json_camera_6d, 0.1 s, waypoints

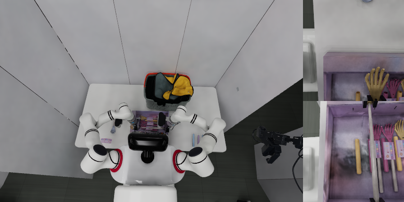R 102 210 1225, -22 44 87, 6 -88 47, 8. L -100 198 1224, 18 46 87, 2 -89 46, 14. Camera 1292, 0 -46 -89
{"right": {"position": [0.102, 0.210, 1.225], "rotation": [-0.975, -0.149, -0.165, 0.056, -0.883, 0.466], "gripper": 0.008}, "left": {"position": [-0.100, 0.198, 1.224], "rotation": [-0.983, 0.069, 0.171, 0.018, -0.887, 0.461], "gripper": 0.014}}

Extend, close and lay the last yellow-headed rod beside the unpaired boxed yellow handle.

{"right": {"position": [0.059, 0.208, 1.222], "rotation": [-0.969, -0.148, -0.200, 0.040, -0.885, 0.464], "gripper": 0.000}, "left": {"position": [-0.061, 0.201, 1.220], "rotation": [-0.979, 0.059, 0.197, 0.040, -0.885, 0.463], "gripper": 0.000}}
